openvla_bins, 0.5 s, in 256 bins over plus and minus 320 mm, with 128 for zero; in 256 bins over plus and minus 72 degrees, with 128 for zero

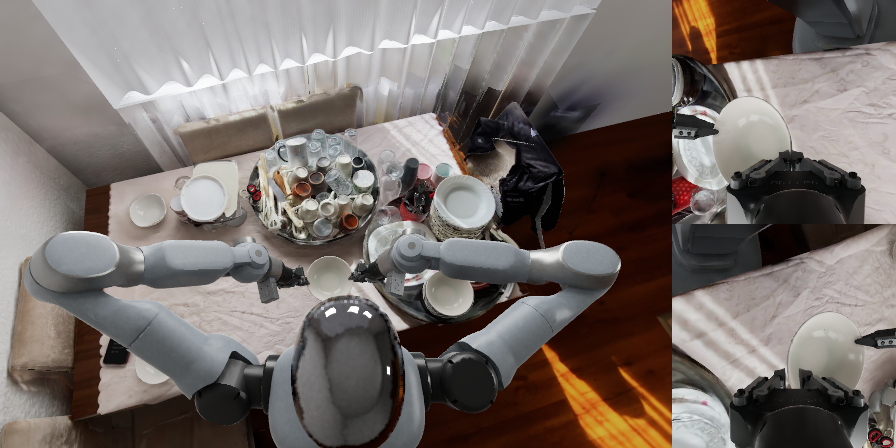R 52 171 1109, -47 33 82, -87 -34 -36, 17. L -86 184 1109, 43 32 84, -87 40 30, 2. Camera 1266, -2 -46 -89

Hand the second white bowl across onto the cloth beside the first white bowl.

142 124 117 128 130 130 60 128 128 128 128 128 128 0
